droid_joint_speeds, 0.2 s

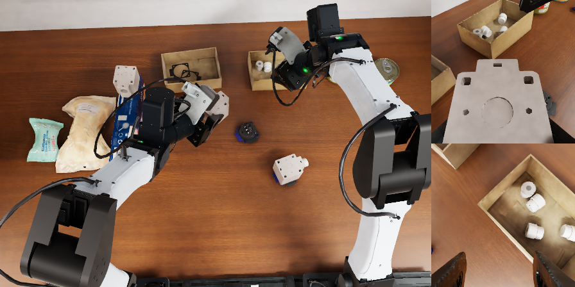R joints 7 124 104 -44 -19 -37, 509 -134 126, 36 37 -85, 73 -68 1, 49. L joints -18 98 48 15 26 16, 402 44 137, 57 -64 -51, -74 -67 2, 54. Camera 19 37 900, 36 0 -93, -3 -100 -1

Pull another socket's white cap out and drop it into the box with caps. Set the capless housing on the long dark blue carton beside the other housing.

[0.26, -0.41, -0.53, -0.05, 0.37, 0.48, 0.38, 0.27, -0.27, -0.28, 0.03, -0.19, -0.12, 0.59]
